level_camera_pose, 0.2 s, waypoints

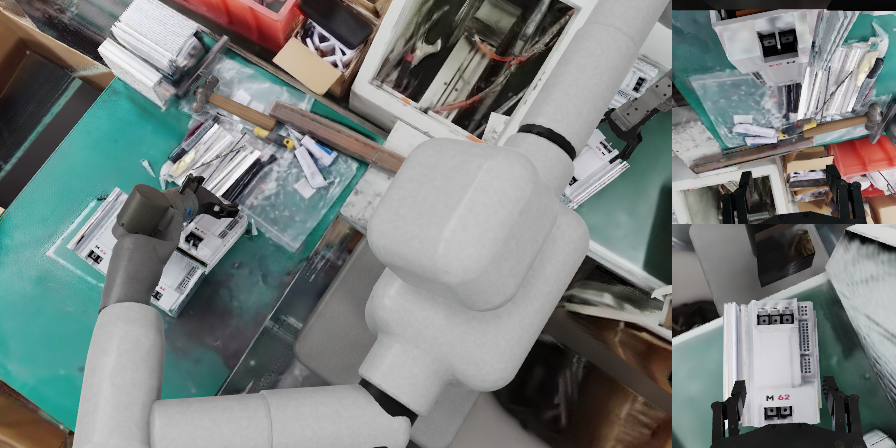R 552 1250 462, -45 83 -34, -60 1 80, 71. L -215 1105 314, 22 90 38, -80 -6 60, 71. Camera 1414, 0 97 23, 100 0 0
R638813366455583466440501580071 L446776328522590538420494560071

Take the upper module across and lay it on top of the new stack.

R638813366456583466440501580072 L445778327518592533419495559072
